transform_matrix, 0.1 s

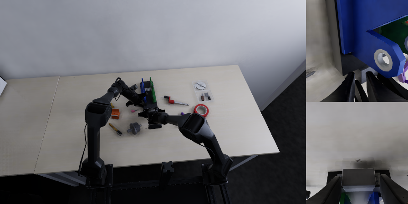R 376 31 35, 61 7 -79, -12 99 0, 46. L 412 77 60, -6 -59 -81, 10 -81 58, 15. Camera -173 20 1005, 54 0 -84, -2 -100 -1
right matrix: -0.786 -0.121 0.606 0.376 -0.098 0.993 0.071 0.031 -0.610 -0.004 -0.792 0.035; gripper: 0.046
left matrix: 0.993 0.103 -0.065 0.412 0.045 -0.808 -0.587 0.077 -0.113 0.580 -0.807 0.060; gripper: 0.015

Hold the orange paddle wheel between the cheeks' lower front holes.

right matrix: -0.800 -0.025 0.600 0.345 0.016 0.998 0.063 0.022 -0.600 0.060 -0.798 0.048
left matrix: 0.982 0.188 -0.029 0.410 0.130 -0.775 -0.619 0.107 -0.139 0.604 -0.785 0.088; gripper: 0.029
